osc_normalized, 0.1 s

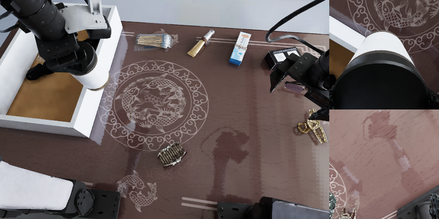R 251 -262 201, -1 0 -100, -68 -74 1, 93. L 305 221 253, 13 1 -99, -88 -46 -12, 77. Camera 48 -11 571, 40 7 -91, 9 -100 -4

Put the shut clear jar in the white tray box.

[0.000, 0.000, 0.000, 0.000, 0.000, 0.000, -1.00, 0.001, 0.055, 0.001, 0.003, -0.002, 0.005, -0.23]
